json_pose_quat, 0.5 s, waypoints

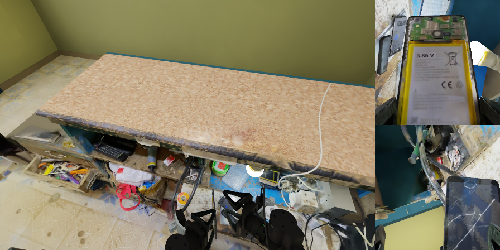R 280 -157 134, 85 39 -35, -37 -2 -93, 90. L 251 -94 100, 45 -85 -28, 43 -7 90, 72. Camera 128 22 733, 65 -18 -74, -27 -96 0
{"right": {"position": [0.280, -0.157, 0.134], "rotation": [0.500, -0.660, 0.490, -0.272], "gripper": 0.090}, "left": {"position": [0.251, -0.094, 0.100], "rotation": [0.599, 0.730, 0.327, 0.040], "gripper": 0.072}}

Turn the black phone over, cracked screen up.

{"right": {"position": [0.280, -0.157, 0.126], "rotation": [0.494, -0.659, 0.497, -0.272]}, "left": {"position": [0.256, -0.097, 0.129], "rotation": [0.632, 0.704, 0.322, 0.038], "gripper": 0.062}}
